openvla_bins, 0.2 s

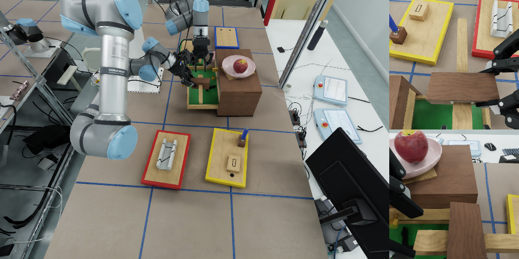R 0 -258 1096, 66 41 63, 2 83 -56, 43. L 31 -329 1105, 0 88 48, -100 0 -2, 46. Camera 1006, 1 -57 -82

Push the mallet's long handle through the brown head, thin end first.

128 128 128 128 128 128 6 128 129 129 129 128 128 102
